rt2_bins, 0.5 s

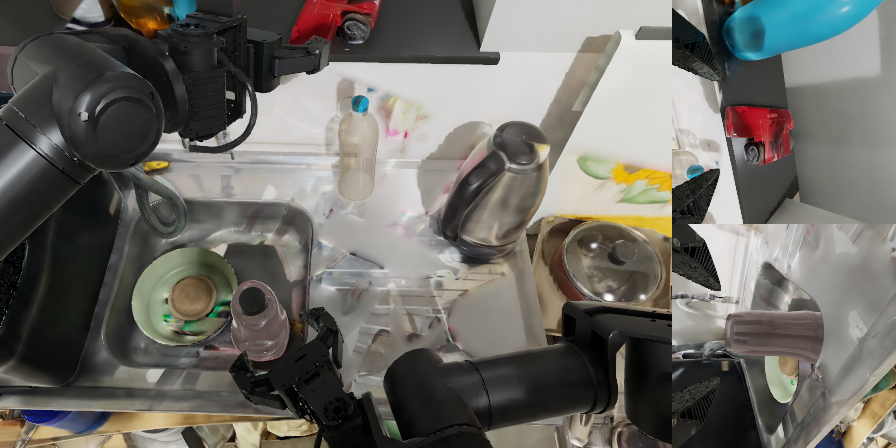R 390 81 127, 75 31 -59, -38 92 0, 94. L 696 -26 397, 78 -43 -45, -48 -88 0, 95. Camera 160 30 820, 48 -11 -87, -23 -97 0

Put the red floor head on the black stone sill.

0 128 128 128 128 128 128 0 128 128 128 128 128 128 0
